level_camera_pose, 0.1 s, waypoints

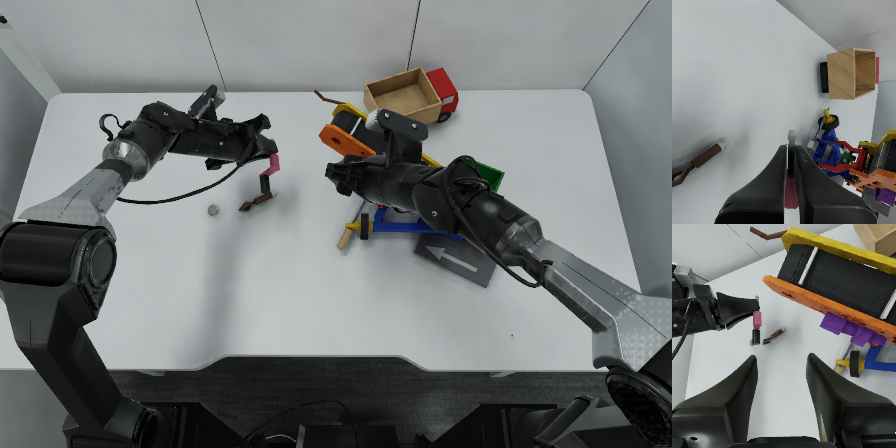R 7 621 349, -49 71 51, 84 54 7, 41. L -129 710 456, 61 73 32, 73 -67 14, 6. Camera 847, -2 92 40, 100 2 0
R502655337451571551584554507041 L468678364561573532573433514006

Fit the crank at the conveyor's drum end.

R494657341447568550582557509041 L475672360567566534563425519000
